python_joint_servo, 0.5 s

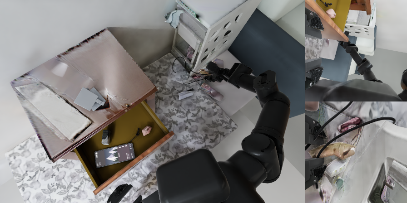R joints 132 -113 -86 -54 -63 4 9, 430 -631 23, 51 -11 -85, 35 -88 32, 25. L joints -115 160 -119 -157 56 21 -82, 133 165 458, 18 -97 -14, -96 -20 17, 40. Camera 176 53 1167, 27 -19 -94, -59 -81 0
right.servo_j([2.300, -1.980, -1.494, -0.948, -1.104, 0.078, 0.166])
right.gripper.move(0.025)
left.servo_j([-2.007, 2.796, -2.075, -2.742, 0.977, 0.359, -1.429])
left.gripper.move(0.040)

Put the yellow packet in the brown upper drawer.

right.servo_j([2.318, -1.874, -1.473, -1.126, -1.116, 0.078, 0.085])
right.gripper.move(0.000)
